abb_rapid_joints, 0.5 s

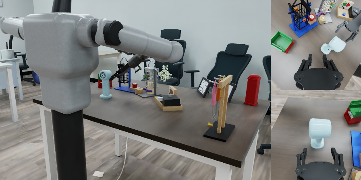R joints 74 21 -85 -75 46 23 50, 433 106 133, -11 76 -64, 99 14 0, 72. L joints -125 79 127 -92 -75 42 -48, 462 311 225, 36 -59 -72, -68 -69 23, 32. Camera -606 -781 417, 79 56 -26, 58 -81 0
T_ROB_R: MoveAbsJ [74.5,21.4,-85.1,-74.7,45.7,22.6,50.4], vmax, fine, tool0;
T_ROB_R: g_MoveTo 71.8;
T_ROB_L: MoveAbsJ [-124.8,79.1,127.1,-92.1,-74.8,42.1,-47.6], vmax, fine, tool0;
T_ROB_L: g_MoveTo 32.2;

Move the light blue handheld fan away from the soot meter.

Stop;
